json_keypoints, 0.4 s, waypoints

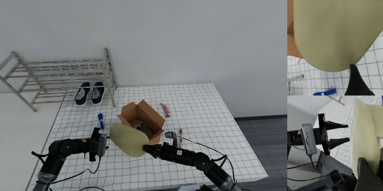R 163 -36 328, 36 89 -29, 34 -42 -84, 16. L 221 157 262, 40 -50 -76, -84 11 -52, 40. Camera -73 -9 926, 67 -3 -74, -4 -100 1
{"right": {"points": [119.4, -142.0, 362.6, 156.6, -28.3, 342.8, 168.8, -43.2, 312.5]}, "left": {"points": [172.5, 217.8, 353.2, 195.6, 160.7, 245.9, 246.6, 153.8, 277.6]}}

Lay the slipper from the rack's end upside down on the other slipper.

{"right": {"points": [154.4, -152.4, 394.9, 208.0, -47.3, 370.5, 210.4, -54.7, 352.1]}, "left": {"points": [210.3, 221.3, 341.6, 231.1, 166.8, 232.6, 285.9, 174.1, 255.8]}}
